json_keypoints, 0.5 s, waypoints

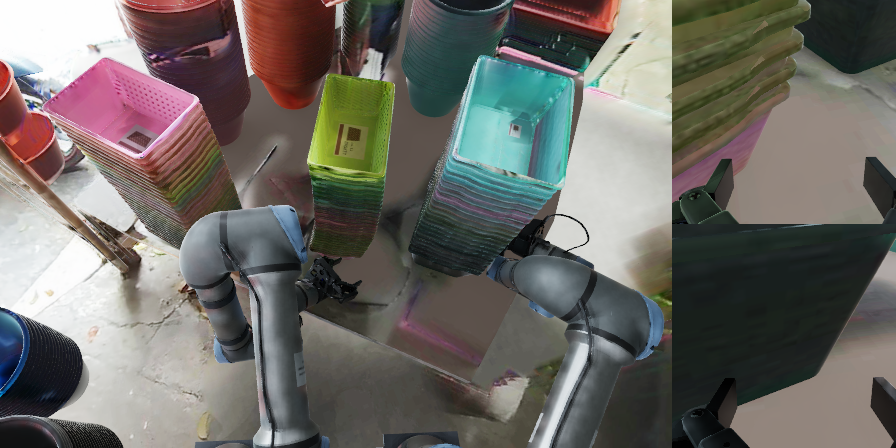R 670 -531 31, 70 62 -36, 66 -75 0, 88. L 518 -80 52, 52 -70 -49, -80 -60 1, 87. Camera 71 0 1188, 47 -3 -88, -4 -100 2
{"right": {"points": [585.9, -605.6, 75.1, 634.0, -491.1, 31.6, 705.2, -571.8, 31.3]}, "left": {"points": [455.4, 3.9, 110.4, 475.5, -112.4, 52.6, 560.7, -47.7, 51.1]}}

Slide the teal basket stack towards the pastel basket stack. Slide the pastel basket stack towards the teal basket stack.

{"right": {"points": [591.8, -599.4, 82.1, 638.1, -483.7, 40.2, 710.9, -562.9, 39.9]}, "left": {"points": [461.8, 4.3, 115.5, 482.8, -112.1, 58.1, 568.2, -47.2, 58.1]}}
